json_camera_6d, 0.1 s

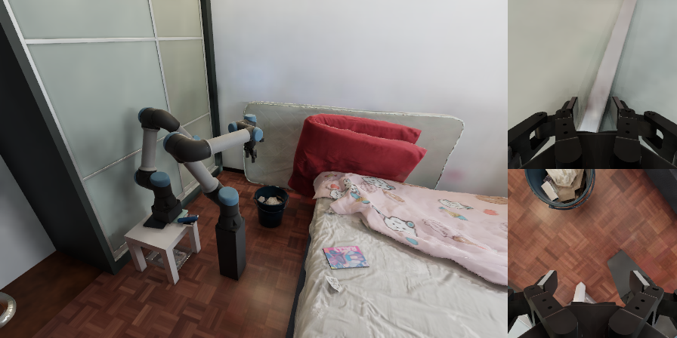R -25 -66 1603, -1 88 47, 44 43 -79, 85. L -675 -156 2107, -72 29 63, -26 73 -63, 40. Camera 1485, 0 -87 -49
{"right": {"position": [-0.025, -0.066, 1.603], "rotation": [0.896, -0.204, 0.395, 0.445, 0.425, -0.788], "gripper": 0.085}, "left": {"position": [-0.675, -0.156, 2.107], "rotation": [0.645, 0.619, 0.448, -0.261, 0.730, -0.632], "gripper": 0.040}}

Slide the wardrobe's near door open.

{"right": {"position": [-0.025, -0.066, 1.603], "rotation": [0.896, -0.204, 0.395, 0.445, 0.425, -0.788], "gripper": 0.085}, "left": {"position": [-0.678, -0.158, 2.108], "rotation": [0.645, 0.619, 0.448, -0.263, 0.731, -0.630], "gripper": 0.040}}
